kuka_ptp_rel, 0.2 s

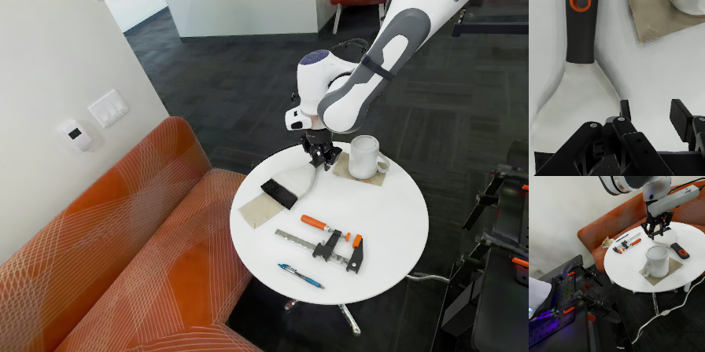R joints -12 46 11 -103 -13 147 -70, 640 -7 96, 0 1 -100, -97 23 1, 43. Camera 354 528 718, 50 -48 -72, -82 -54 -20

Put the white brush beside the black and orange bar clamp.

PTP_REL {A1 -0.96, A2 1.59, A3 -0.22, A4 3.52, A5 0.28, A6 -1.93, A7 -0.57}
GRIP(43.1)
